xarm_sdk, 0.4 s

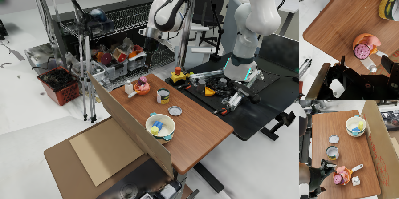R 508 -235 109, 34 12 -93, 57 77 31, 82. Camera 984 508 655, -42 -63 -66, -83 56 0
arm.set_servo_cartesian([507.6, -234.6, 109.2, 161.9, 11.1, 140.0])
arm.set_gripper_position(788)

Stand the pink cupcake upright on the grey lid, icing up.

arm.set_servo_cartesian([520.2, -233.5, 103.5, 160.9, 9.4, 138.5])
arm.set_gripper_position(785)
